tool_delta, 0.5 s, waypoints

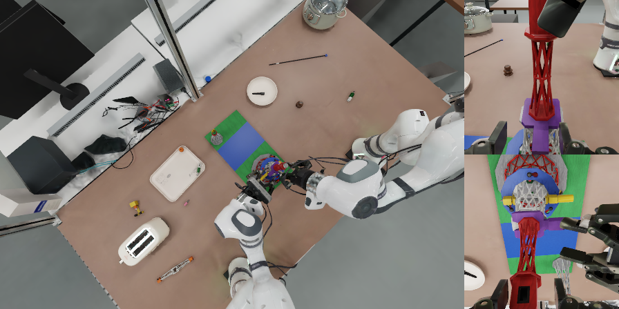R 219 799 51, -35 87 35, -73 -2 -68, 46. L 171 900 27, 64 45 62, 70 -1 -71, 51. Camera 1181, 0 99 14, 100 0 0

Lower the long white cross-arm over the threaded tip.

R495491471503499501522 L431469368504493471515
